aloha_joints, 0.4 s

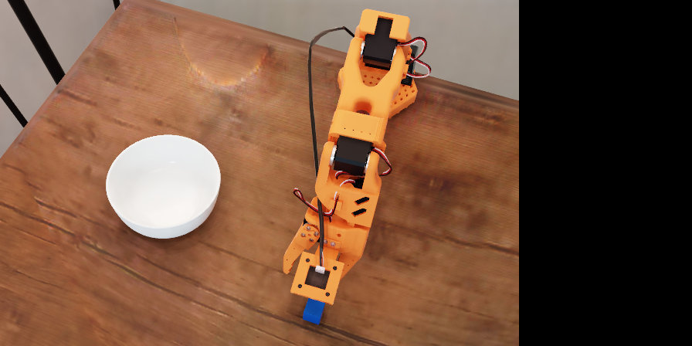R joints -6 33 -25 59 -90, 305 20 42, 37 2 -93, -4 100 0, 42. Camera 650 91 719, -54 -22 -81, -37 93 0
[-0.109, 0.583, -0.429, 1.025, -1.571, 0.37]

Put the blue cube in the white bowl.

[-0.121, 0.752, -0.687, 1.122, -1.584, 0.37]
